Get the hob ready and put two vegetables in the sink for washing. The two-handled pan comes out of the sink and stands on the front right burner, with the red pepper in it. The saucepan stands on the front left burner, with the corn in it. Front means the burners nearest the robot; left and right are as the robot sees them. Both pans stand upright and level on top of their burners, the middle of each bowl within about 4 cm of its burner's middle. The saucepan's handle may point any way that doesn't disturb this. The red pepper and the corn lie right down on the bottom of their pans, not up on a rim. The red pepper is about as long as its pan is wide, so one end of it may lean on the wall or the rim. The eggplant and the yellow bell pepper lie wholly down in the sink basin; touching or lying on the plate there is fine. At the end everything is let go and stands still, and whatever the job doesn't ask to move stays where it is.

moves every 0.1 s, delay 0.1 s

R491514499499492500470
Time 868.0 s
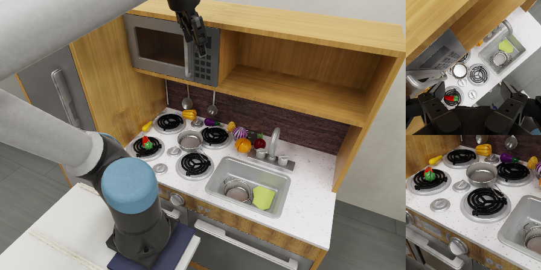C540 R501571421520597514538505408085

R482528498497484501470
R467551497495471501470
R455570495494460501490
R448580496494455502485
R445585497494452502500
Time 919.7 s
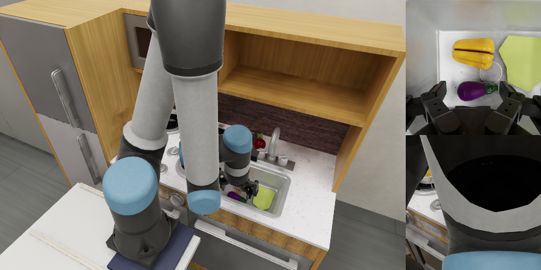C540 R534687394507599516590500457081

R501481500
R501462500
R500432501
R498408502
R485398507499500501500
R472394512498500501500
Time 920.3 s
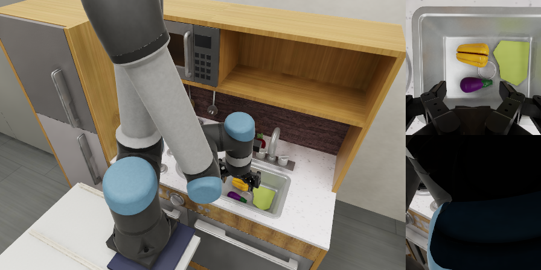C540 R534670394507599516590500457081

R453401520496500502500
R438409526494500502500
R429417529493500503500
R423422531493500503500
R434436526494500502500
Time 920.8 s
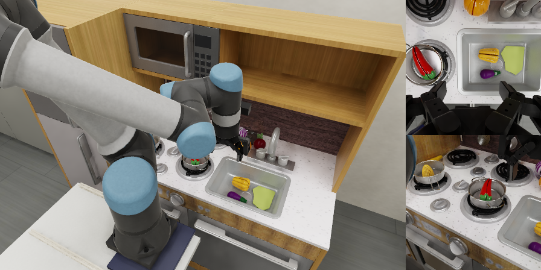C540 R518643402504599510590501457081

R446449521495500502500
R463464514497500501500
R476476509
R487486506
R494492503
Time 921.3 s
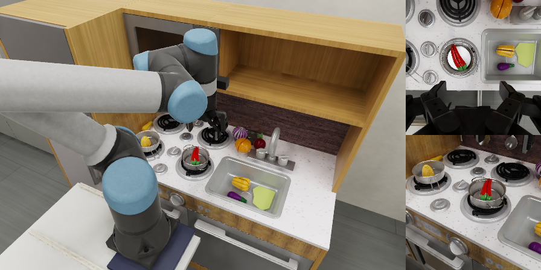C540 R505630407503600506590500457081

R497495502
R499497501
R500498501
R500498501
hold
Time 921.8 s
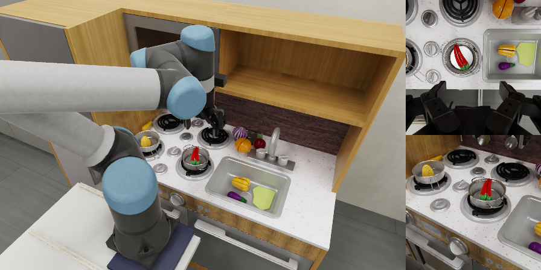C540 R504630407503600506590500457081

hold
hold
hold
hold
hold
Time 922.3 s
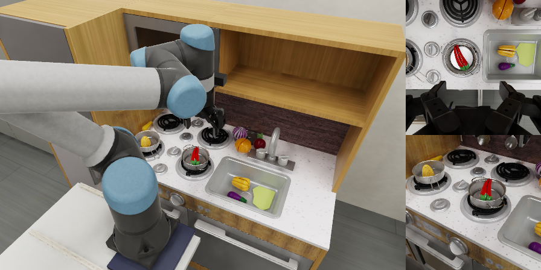C540 R504629407503600506590500457081

hold
hold
hold
hold
hold
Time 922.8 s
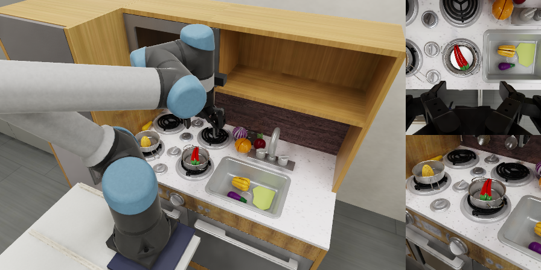C540 R504629407503600506590500457081

hold
hold
hold
hold
hold
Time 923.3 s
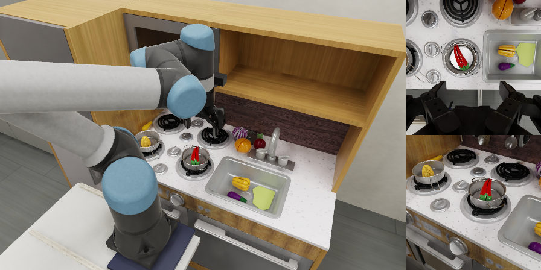C540 R504629407503600506590500457081

done
